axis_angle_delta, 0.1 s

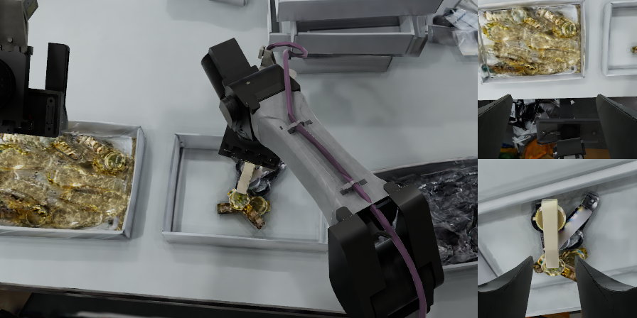R 354 4 85, 29 -5 -96, -20 -98 -1, 44. L 275 275 314, 51 1 -86, 0 -100 -1, 87. Camera -2 -16 861, 42 5 -91, 11 -99 0

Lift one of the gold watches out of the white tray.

right position: 0.0 0.2 -0.7; rotation: 0.68 0.68 0.28 0.1
